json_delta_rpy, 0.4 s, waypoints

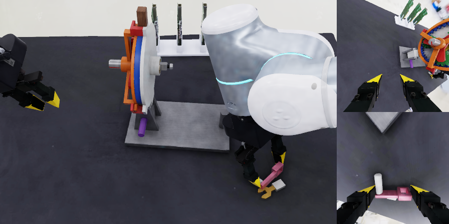R 515 -204 22, -30 -28 -91, 63 -77 3, 76. L 622 272 171, 18 -43 -89, -19 -90 40, 38. Camera 128 17 686, 66 0 -75, -4 -100 -3

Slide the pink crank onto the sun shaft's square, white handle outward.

{"right": {"rotation": {"roll": 0.1, "pitch": -0.1, "yaw": 0.0}, "grip": 0.41}, "left": {"position": {"x": 0.1, "y": 0.1, "z": 0.2}, "grip": 0.46}}
